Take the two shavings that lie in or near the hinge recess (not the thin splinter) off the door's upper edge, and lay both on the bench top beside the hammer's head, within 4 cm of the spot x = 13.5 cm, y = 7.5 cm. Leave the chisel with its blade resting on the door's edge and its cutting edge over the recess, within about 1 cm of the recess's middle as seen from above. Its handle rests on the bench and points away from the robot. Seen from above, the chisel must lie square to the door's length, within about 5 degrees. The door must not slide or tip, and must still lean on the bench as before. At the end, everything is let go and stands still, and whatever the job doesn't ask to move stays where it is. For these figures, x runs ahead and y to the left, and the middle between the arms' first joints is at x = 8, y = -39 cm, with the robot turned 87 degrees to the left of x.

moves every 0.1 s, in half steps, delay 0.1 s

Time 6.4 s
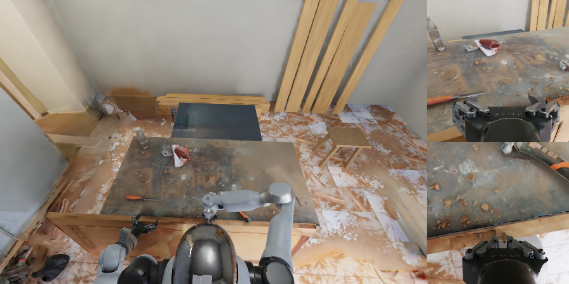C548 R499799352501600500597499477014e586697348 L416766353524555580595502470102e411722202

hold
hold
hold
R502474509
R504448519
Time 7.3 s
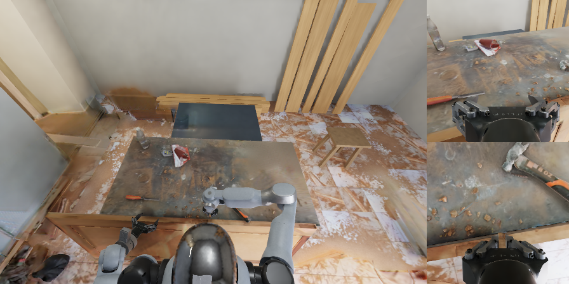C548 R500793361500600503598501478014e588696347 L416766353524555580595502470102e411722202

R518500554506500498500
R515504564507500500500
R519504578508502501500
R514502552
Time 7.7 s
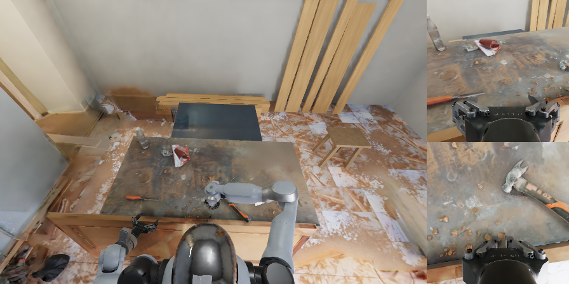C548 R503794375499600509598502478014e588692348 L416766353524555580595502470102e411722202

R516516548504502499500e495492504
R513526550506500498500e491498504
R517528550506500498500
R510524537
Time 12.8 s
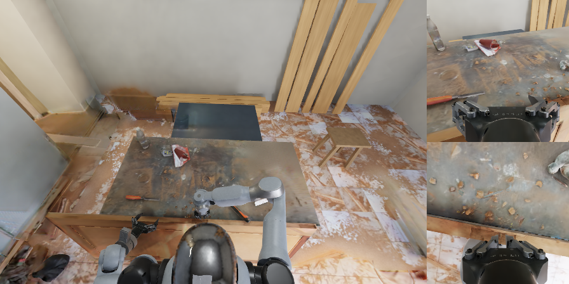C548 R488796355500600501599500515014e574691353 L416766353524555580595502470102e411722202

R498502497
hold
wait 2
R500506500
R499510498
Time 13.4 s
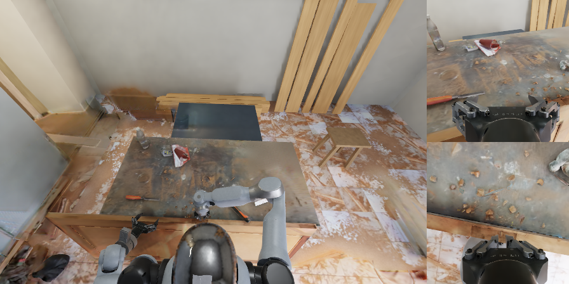C548 R488797355500600501599500515014e574691353 L416766353524555580595502470102e411722202

R499510498
R498510501
R501512502
R500512500
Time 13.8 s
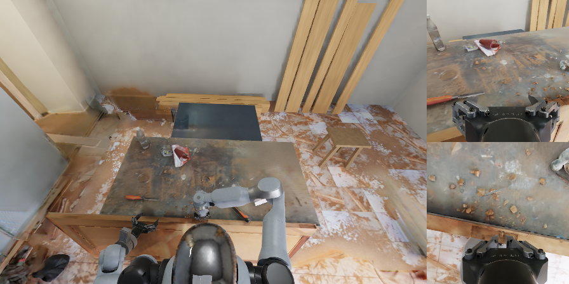C548 R487799354500600501599500515014e573692353 L416766353524555580595502470102e411722202

R500512500
R500512500
R501512502
R500500500
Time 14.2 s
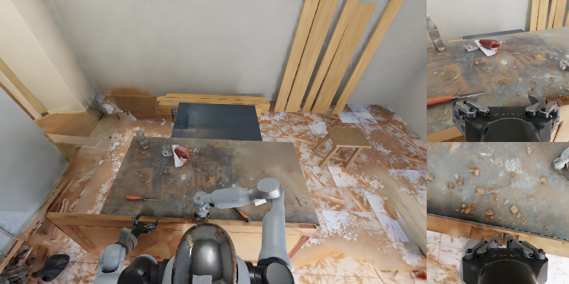C548 R487800354500600501599500515014e573693353 L416766353524555580595502470102e411722202

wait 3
R500500500500500500494
R500500500500500500494
R500500500500500500492
R500500500500500500494
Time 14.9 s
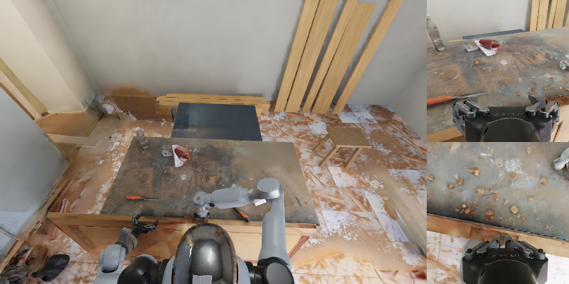C548 R487800354500600501599500515005e573693353 L416766353524555580595502470102e411722202

R500500500500500500495
hold
hold
R500500500500500500504
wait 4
R504476505
R506452508
R522462536506500501500
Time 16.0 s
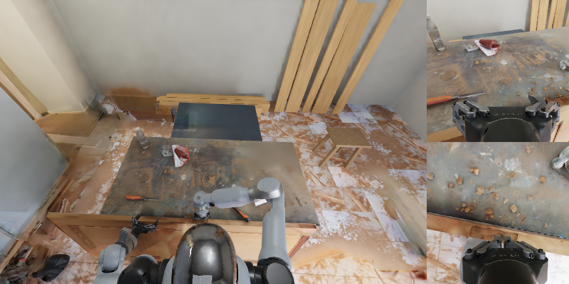C548 R488798354500600500599500515005e574692353 L416766353524555580595502470102e411722202

R538484554507500500500
R547496555507500500500
R546500558507500500500
R550504560506502501500
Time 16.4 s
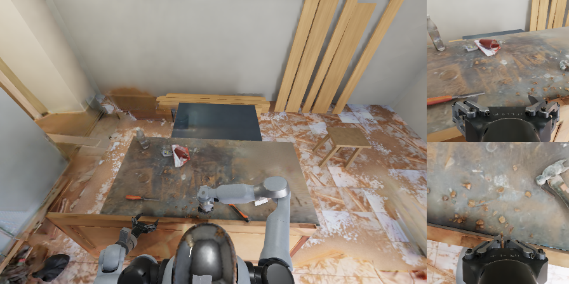C548 R495794365500600505599499517005e581688351 L416766353524555580595502470102e411722202

R547504560506502501500
R549502561506502498500
R549502561507502500500
R547502560507502500500
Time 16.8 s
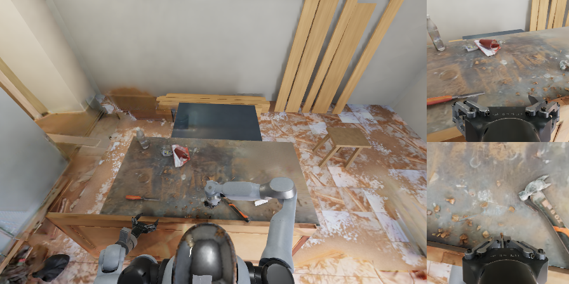C548 R503795375499600508599499516005e586686349 L416766353524555580595502470102e411722202

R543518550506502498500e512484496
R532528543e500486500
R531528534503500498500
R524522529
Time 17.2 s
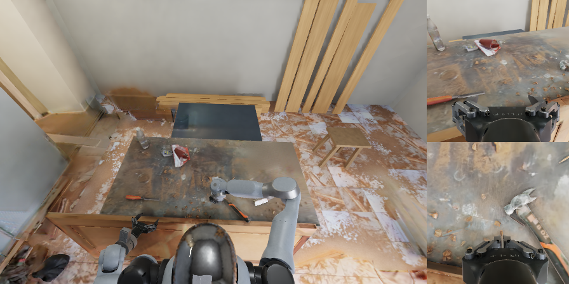C548 R511800385500599512599498516000e588684348 L416766353524555580595502470102e411722202

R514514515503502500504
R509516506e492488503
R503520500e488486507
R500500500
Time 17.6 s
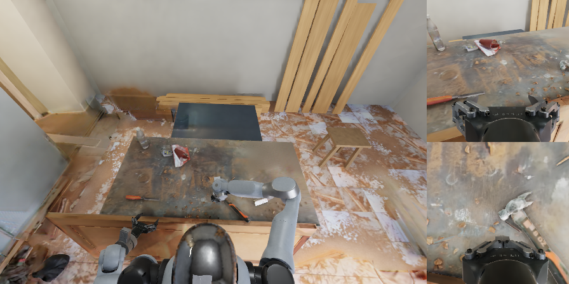C548 R512804386500599513599498515000e588684349 L416766353524555580595502470102e411722202

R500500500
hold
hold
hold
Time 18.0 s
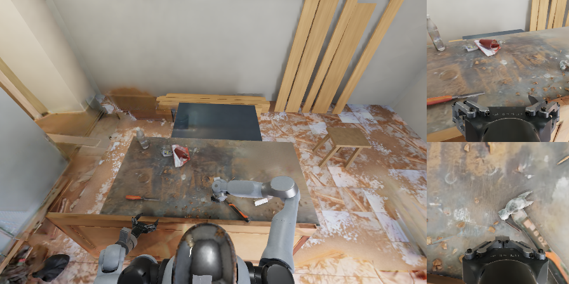C548 R512803386500599513599498515000e587684349 L416766353524555580595502470102e411722202

hold
R497502502500510500514
R496502505500522500510
R495500506501530502508
R494500509501534502500
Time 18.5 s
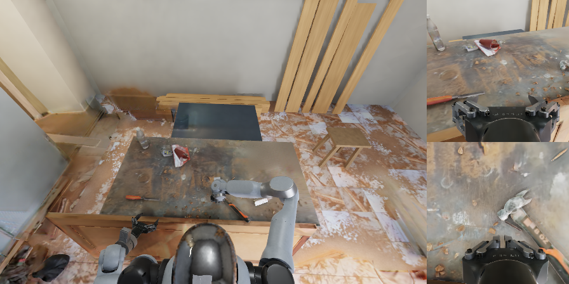C548 R512804387501599514600498504009e586685349 L416766353524555580595502470102e411722202

R494502509500534500500
R493502510501534502500
R494502509501534502500e501542494
R496502508500534500500e502548493
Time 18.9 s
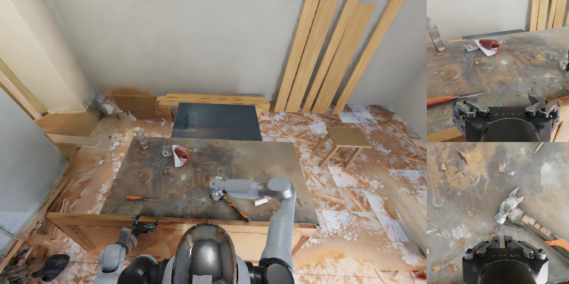C548 R511804389505599514597499476010e584689350 L416766353524555580595502470102e411722202

R493504508500536503500
R494502509501534502500
R493500508500534500500
R493502508500534500500e488534497
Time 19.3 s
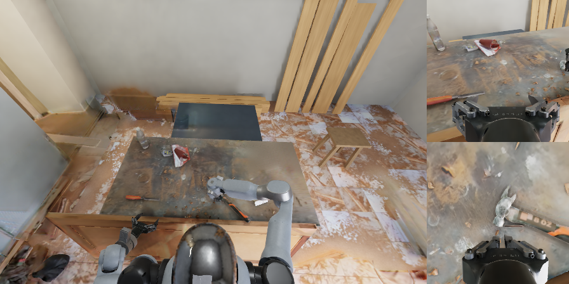C548 R510805390508599513588499452010e583696349 L416766353524555580595502470102e411722202

R493502510500534500500e489536496
R492504506501536502500
R492500506501532502500
R494502505500526500500
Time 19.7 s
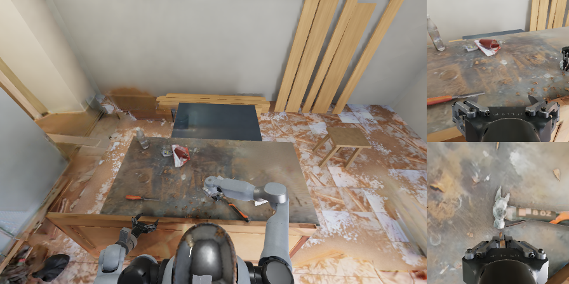C548 R509805392511599512575500434010e581701349 L416766353524555580595502470102e411722202

R496500505500514500500
hold
hold
hold
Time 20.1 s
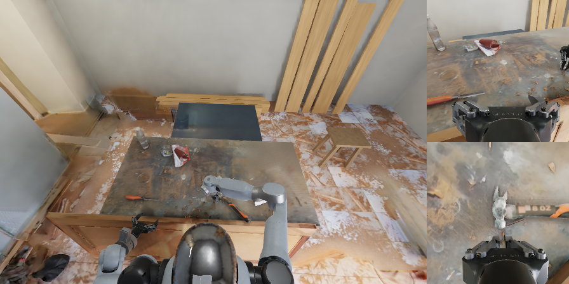C548 R508805392512599511569500427010e579702349 L416766353524555580595502470102e411722202

hold
R504504499500502500505
R504510499500502500505
R504512499
R504512499
R503510500
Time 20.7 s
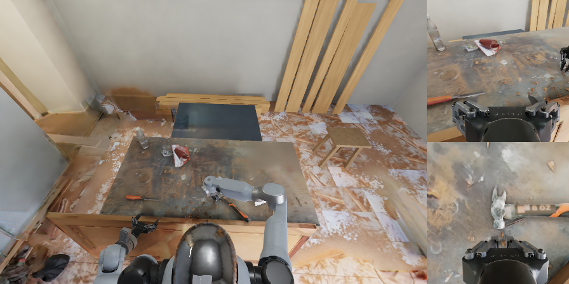C548 R509807392512599511568500427015e579703349 L416766353524555580595502470102e411722202

R502512499
R499512498
R499510498502498499500
R500506500
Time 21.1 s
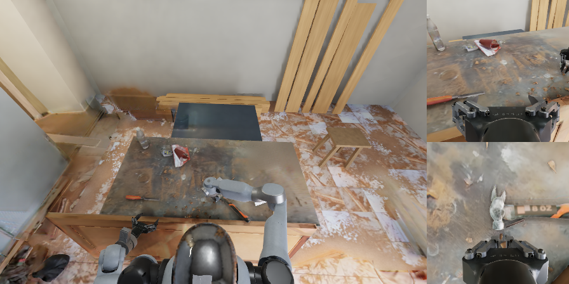C548 R509808392512598512568501427015e579703349 L416766353524555580595502470102e411722202

R500500500
hold
R500498500
hold
R500500500500500500494
R500500500500500500494
R500498500500500500492
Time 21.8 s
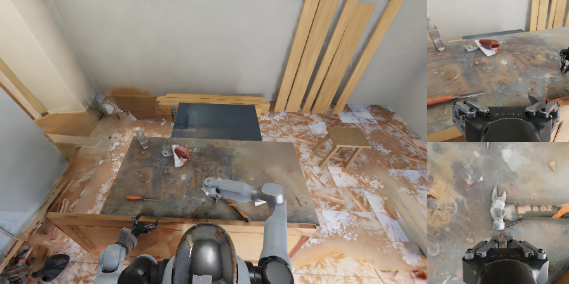C548 R509808392512598513569501427010e578702349 L416766353524555580595502470102e411722202

R500498500500500500493
R500500500500500500495
hold
hold
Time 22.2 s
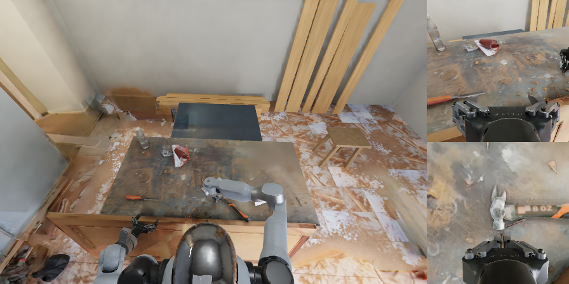C548 R509808392513598513569501427005e579702349 L416766353524555580595502470102e411722202

hold
R500500500500500500504
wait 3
R507484490
R514468479
R514480482
R508500487e516512491
R506512491e510516493
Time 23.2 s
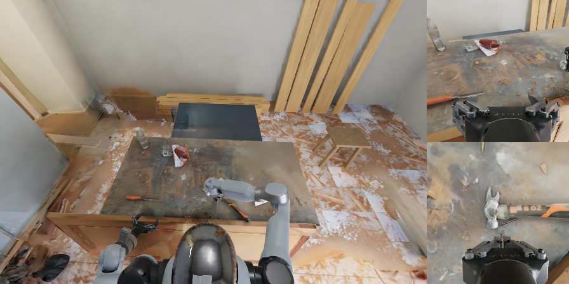C548 R511805390513598513569501427005e582701348 L416766353524555580595502470102e411722202

R504514489
R504510492
R506510491
R507510492
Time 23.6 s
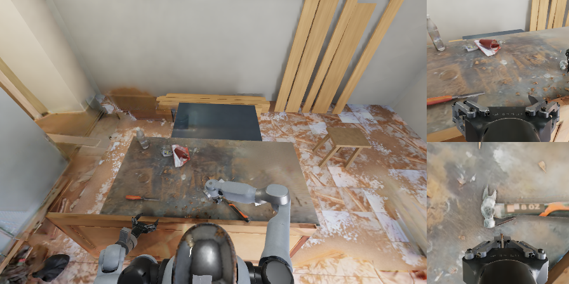C548 R512806388512598513569501427005e583702348 L416766353524555580595502470102e411722202

R505508494
R504506495
R500504497
hold
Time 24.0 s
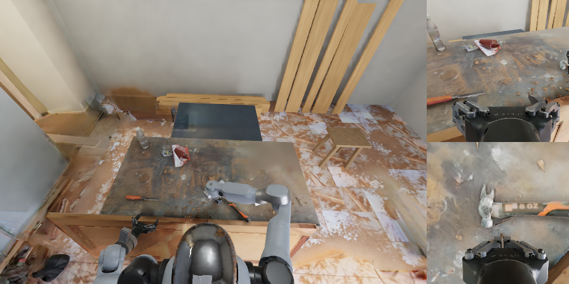C548 R513807387513598513569501427005e583702347 L416766353524555580595502470102e411722202

hold
R502502499500500500514
R502502499500500500510
R503500500500500500506
R500500500
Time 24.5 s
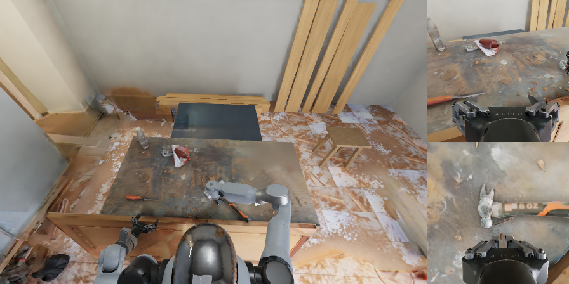C548 R513808387513598513569501427014e584702347 L416766353524555580595502470102e411722202

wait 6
R500472500
R500442500
R522416499503490498500
R544408492505480496500
